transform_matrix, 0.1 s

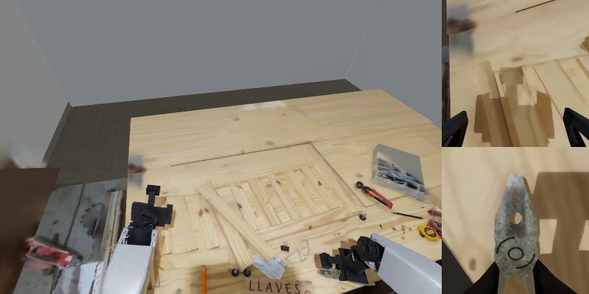R 407 -400 14, -1 6 -100, 99 -13 -2, 32. L 599 275 138, 79 6 -61, -2 -99 -13, 89. Base. Camera 155 60 866, 73 -3 -68, -1 -100 3
right matrix: 0.131 0.991 -0.010 0.407 0.990 -0.131 0.057 -0.400 0.055 -0.017 -0.998 0.014; gripper: 0.032
left matrix: 0.614 -0.024 0.789 0.599 -0.121 -0.991 0.064 0.275 0.780 -0.135 -0.611 0.138; gripper: 0.089
base: 0.000 0.000 0.000

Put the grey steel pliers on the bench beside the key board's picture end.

right matrix: 0.131 0.991 -0.010 0.407 0.990 -0.130 0.057 -0.400 0.055 -0.017 -0.998 0.014; gripper: 0.047
